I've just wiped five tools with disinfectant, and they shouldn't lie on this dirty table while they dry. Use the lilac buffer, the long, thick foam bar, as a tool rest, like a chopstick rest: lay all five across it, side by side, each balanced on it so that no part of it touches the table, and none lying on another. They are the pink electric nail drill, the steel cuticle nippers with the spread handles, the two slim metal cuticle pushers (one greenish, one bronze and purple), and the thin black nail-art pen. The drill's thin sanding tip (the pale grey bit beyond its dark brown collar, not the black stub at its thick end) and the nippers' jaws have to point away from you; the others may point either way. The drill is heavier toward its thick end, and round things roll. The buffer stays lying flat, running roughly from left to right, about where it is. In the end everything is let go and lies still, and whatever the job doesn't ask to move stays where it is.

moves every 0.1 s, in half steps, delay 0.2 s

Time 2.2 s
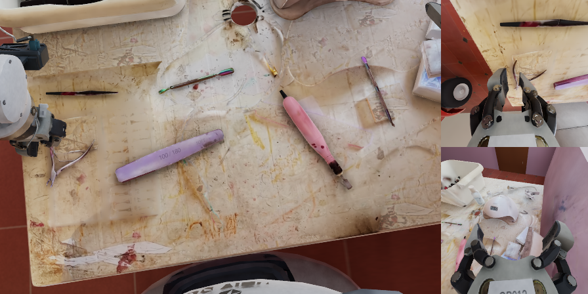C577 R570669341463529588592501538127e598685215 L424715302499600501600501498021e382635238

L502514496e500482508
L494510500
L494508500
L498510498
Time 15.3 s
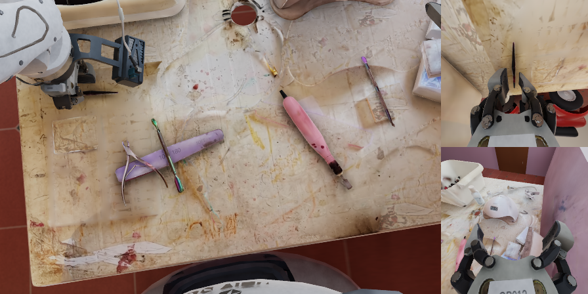C577 R570669341463529588592501538127e598685215 L435716321500600500498500400019e413598269

L500502500500500500485
L500500500500500500494
L502500500500500500495
L502500500500500500495
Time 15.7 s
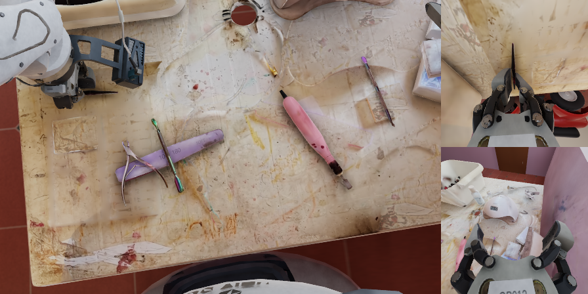C577 R570669341463529588592501538127e598685215 L435717321500600500498500400006e412598268

L500500500500500500495
L502478498
L502454498
L535442480500530500495
L566442462500558500495
L593460443498570498495
L596474441500574498495
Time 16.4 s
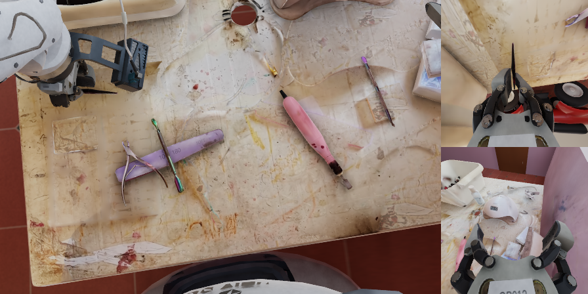C577 R570669341463529588592501538127e598685215 L440708317500600500478500403006e413592267

L598490436498576498495
L596494437498574498495
L596504437498574500495
L594510439498574500495e565486518
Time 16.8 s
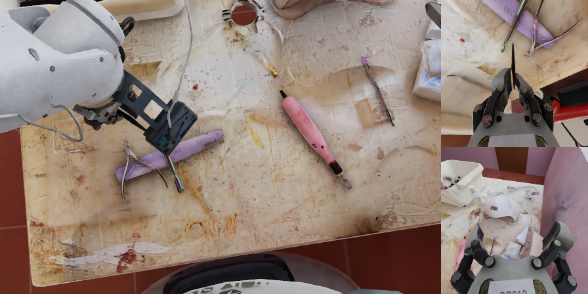C577 R570669341463529588592501538127e598685215 L459705306500600500431500428006e417588267

L573522450498556500495e567490516
L542530468500538502495
L515520485500516502495
L505508490
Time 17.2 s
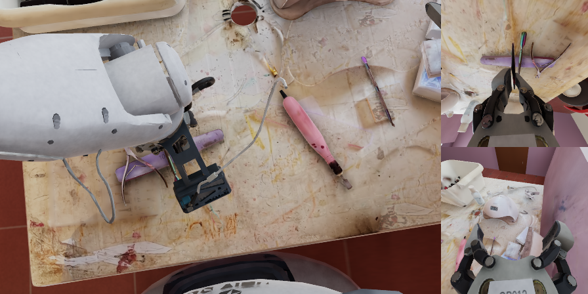C577 R570669341463529588592501538127e598685215 L474708298500600500408500462006e426587270

hold
hold
hold
L498514500
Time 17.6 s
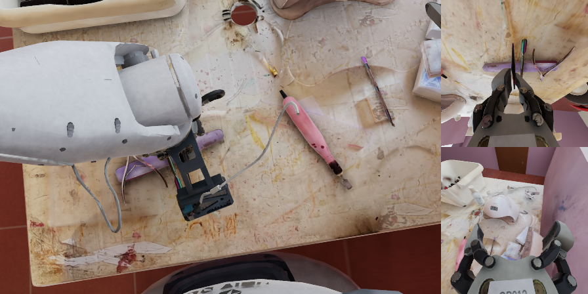C577 R570669341463529588592501538127e598685215 L475709296500600500407500463006e428588271

L496526502500496500495
L496526500
L498516500e520500503
L500508500e520492501
L498502504
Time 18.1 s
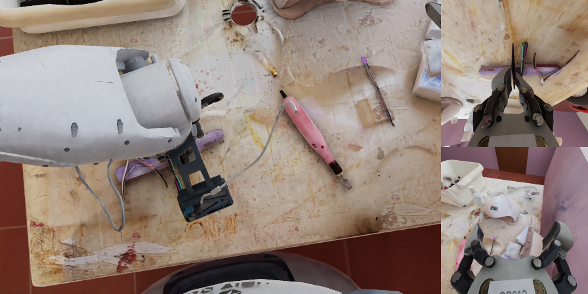C577 R570669341463529588592501538127e598685215 L474714296501600500408501461006e428590272

hold
hold
hold
hold
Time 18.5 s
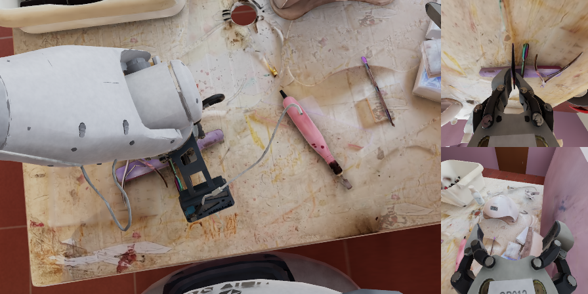C577 R570669341463529588592501538127e598685215 L474714297500600500408500462006e430589272

L498498500500500500514
L498498500500500500509
L508476502500500500506
L516452505500500498500
L571452524508502492500e532474494
L618468537513502487500e560496505
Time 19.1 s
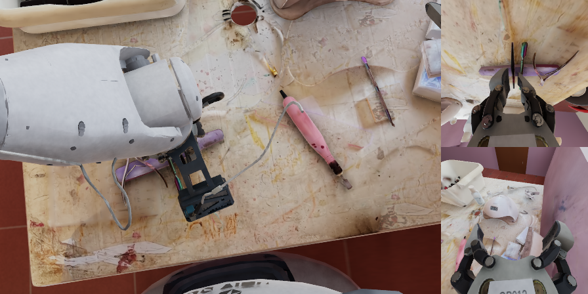C577 R570669341463529588592501538127e598685215 L475710297500600499408500461014e433588271

L644484540515504485500
L642492544515502487500
L644498540515502487500
L644500540515504485500
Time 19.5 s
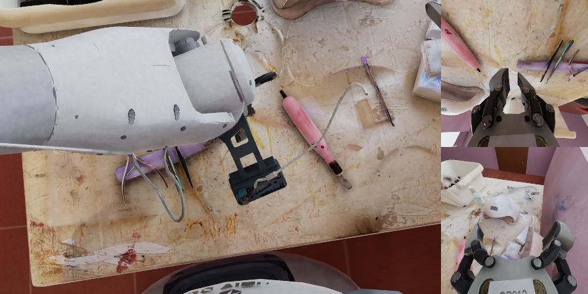C577 R570669341463529588592501538127e598685215 L500706305509599509408511462014e444589272

L644504538513504485500
L644506540513502485500e566576506
L642510540515502485500e566588500
L644516536513502485500
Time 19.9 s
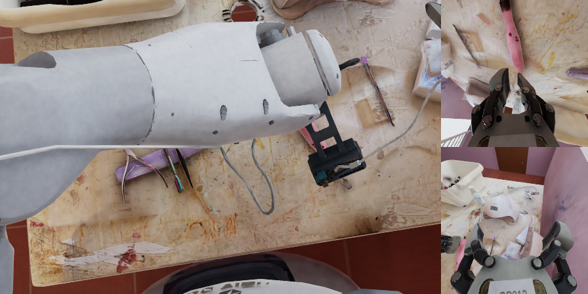C577 R570669341463529588592501538127e598685215 L528706314518597519409523467014e459600273

L613522527509502488500
L577526519506500492500
L538520506498496492500
L523510487492494492500
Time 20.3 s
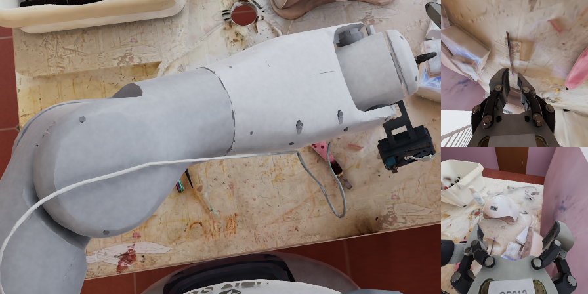C577 R570669341463529588592501538127e598685215 L549710322524593529409531473014e469615272

L504498498
hold
hold
hold
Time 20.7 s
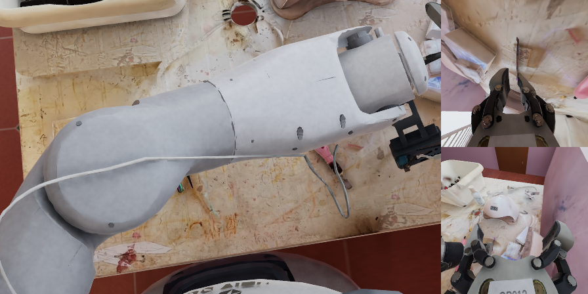C577 R570669341463529588592501538127e598685215 L552711320526593526411534470014e469624271

L500504502
L498510502
L498514500
L498508500
L500508500
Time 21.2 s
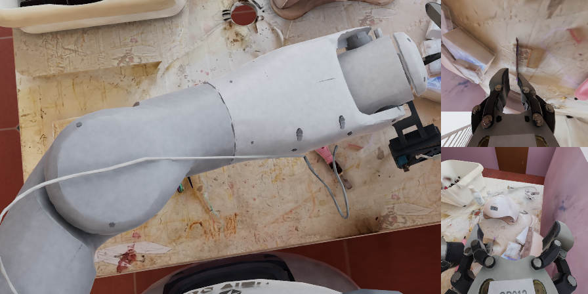C577 R570669341463529588592501538127e598685215 L551713320526593527411534470014e469625271

L502510500
L502510500
L502508496
L500506498
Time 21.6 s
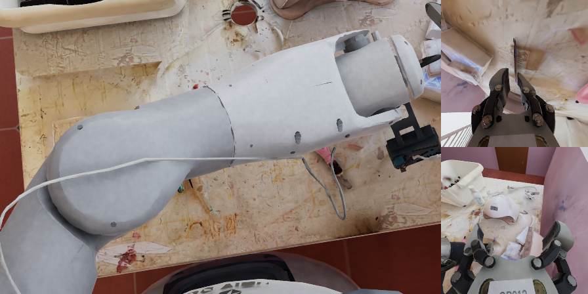C577 R570669341463529588592501538127e598685215 L551714321526593527411534470014e469627271

L500508500
L500508502
L502508498
L502508498
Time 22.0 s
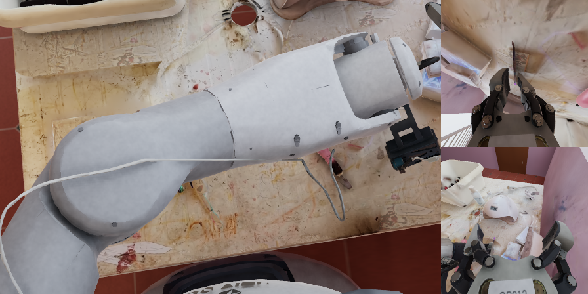C577 R570669341463529588592501538127e598685215 L551716321526593527411534470014e469629270

L500500500
L500500500500500500500
L500498500
hold
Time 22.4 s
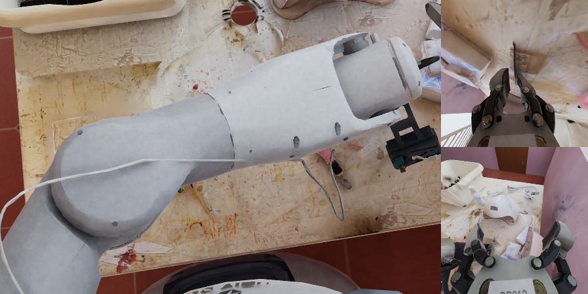C577 R570669341463529588592501538127e598685215 L552716321526593527411534470014e469630270

hold
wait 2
L498502502500500500495
L498504500500500500495
L498504500500500500488
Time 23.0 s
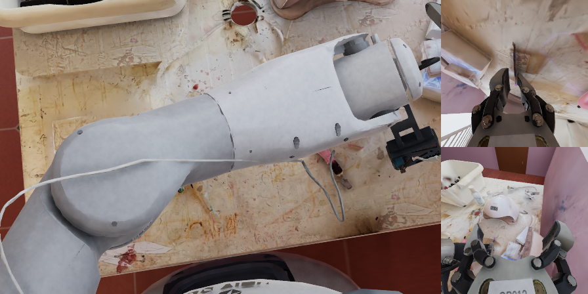C577 R570669341463529588592501538127e598685215 L552716321526593527411534470012e469630270

L498504500500500500491
hold
hold
hold
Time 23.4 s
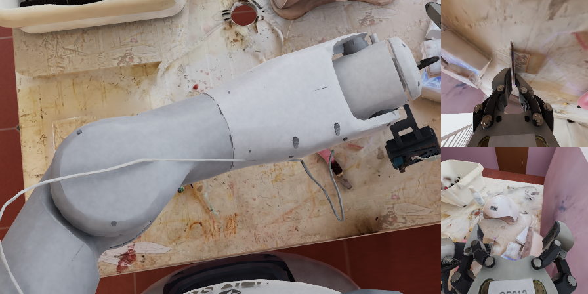C577 R570669341463529588592501538127e598685215 L551716321527593527411534470005e467630271

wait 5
L494476498
L490450497
L447440487498498506496
L402446470495498512496
L378462463495500516496e398426528
L374472463497502516496e411420517
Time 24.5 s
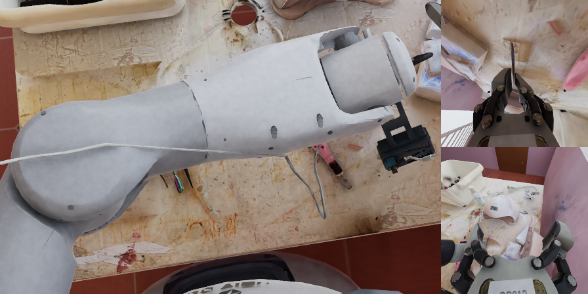C577 R570669341463529588592501538127e598685215 L540708317521595525410529467005e457624274

L368486464497500518496
L366490464495498518496
L370496460495500518496e424442492
L368498462495500518496e429440486
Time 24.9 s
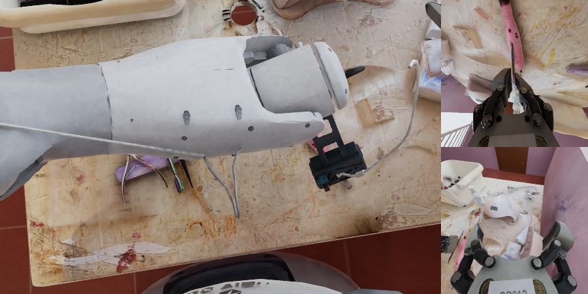C577 R570669341463529588592501538127e598685215 L514704309510597521408517465005e438612276

L366504464495498518496
L368510462495496518496
L400520468495498514496
L431526478497500510496e486470491
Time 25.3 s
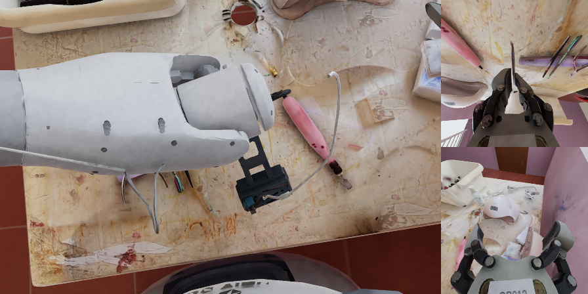C577 R570669341463529588592501538127e598685215 L487706302498598518407504464004e425603274

L467516490e504472496
L484502499
hold
hold
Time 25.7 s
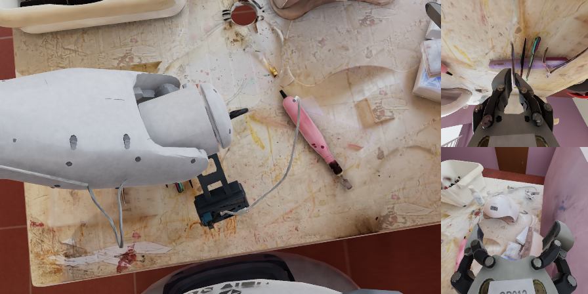C577 R570669341463529588592501538127e598685215 L478709299493598516407500463004e421600272

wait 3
L502512498500498498496
L502524498
L498526498e530490506
L498518500e538474504
